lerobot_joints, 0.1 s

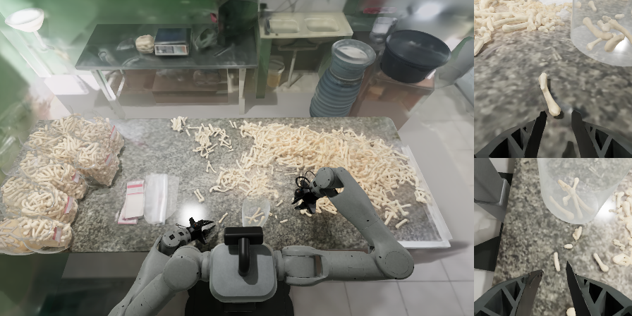R joints -76 12 92 -120 38 22 89, 266 -244 253, -6 36 -93, 99 14 -1, 25. L joints -29 45 69 -135 -23 11 -34, 250 140 51, 50 -69 -52, -82 -58 -1, 26. Camera -129 20 1285, 53 -1 -85, -1 -100 0
{"right_j1.pos": -76.3, "right_j2.pos": 12.4, "right_j3.pos": 91.9, "right_j4.pos": -120.2, "right_j5.pos": 38.3, "right_j6.pos": 22.2, "right_j7.pos": 89.3, "right_grip.pos": 31, "left_j1.pos": -29.0, "left_j2.pos": 44.6, "left_j3.pos": 69.5, "left_j4.pos": -134.7, "left_j5.pos": -22.9, "left_j6.pos": 10.6, "left_j7.pos": -34.3, "left_grip.pos": 32}

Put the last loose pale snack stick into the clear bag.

{"right_j1.pos": -60.7, "right_j2.pos": 18.6, "right_j3.pos": 71.1, "right_j4.pos": -116.7, "right_j5.pos": 44.3, "right_j6.pos": 13.2, "right_j7.pos": 86.4, "right_grip.pos": 32, "left_j1.pos": -28.7, "left_j2.pos": 45.0, "left_j3.pos": 70.2, "left_j4.pos": -134.0, "left_j5.pos": -23.0, "left_j6.pos": 9.9, "left_j7.pos": -34.2, "left_grip.pos": 33}
